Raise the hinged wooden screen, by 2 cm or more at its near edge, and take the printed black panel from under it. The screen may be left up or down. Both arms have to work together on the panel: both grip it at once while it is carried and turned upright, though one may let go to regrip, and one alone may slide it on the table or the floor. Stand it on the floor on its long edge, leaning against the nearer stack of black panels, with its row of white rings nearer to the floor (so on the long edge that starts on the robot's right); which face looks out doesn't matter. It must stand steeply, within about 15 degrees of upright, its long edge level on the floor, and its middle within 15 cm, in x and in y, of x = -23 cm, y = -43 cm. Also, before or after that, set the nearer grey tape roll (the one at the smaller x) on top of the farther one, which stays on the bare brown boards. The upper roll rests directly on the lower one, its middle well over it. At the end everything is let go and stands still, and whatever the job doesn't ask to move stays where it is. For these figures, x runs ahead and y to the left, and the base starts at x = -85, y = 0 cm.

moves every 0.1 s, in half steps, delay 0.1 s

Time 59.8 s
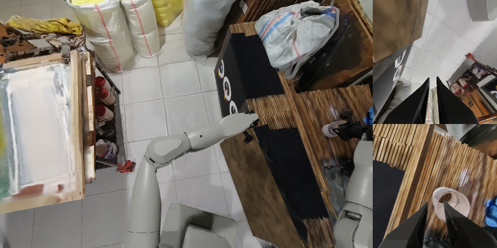C571 R701749325493589545589485542035e654710204 L561762326477597505420485442015e473698283 E500542

R491432453
R499450457
R503476474
R501496489
R498506501
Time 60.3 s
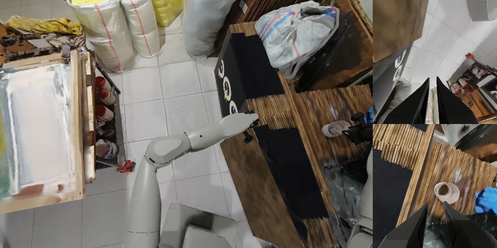C571 R700735317495589546590484541035e661707194 L561762326477597505420485442015e473698283 E500542

R498506501
R496502501
hold
hold
hold
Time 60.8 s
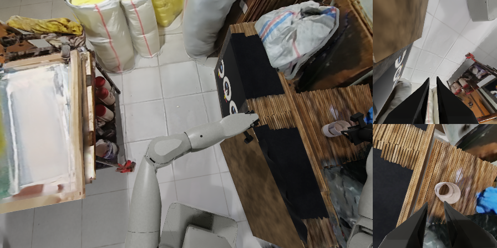C571 R699736317495589546590484542035e661707194 L561762326477597505420485442015e474698283 E500542

hold
hold
hold
hold
hold
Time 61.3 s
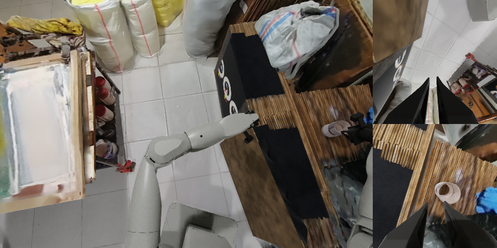C571 R699736317495589546590484542035e661707194 L561762326477597505420485442015e474698283 E500542

hold
hold
hold
hold
hold
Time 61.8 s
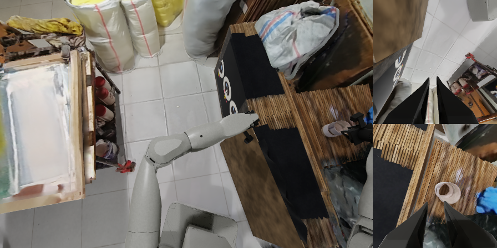C571 R699736317495589546590484542035e661707194 L561762326477597505420485442015e474698283 E500542

done
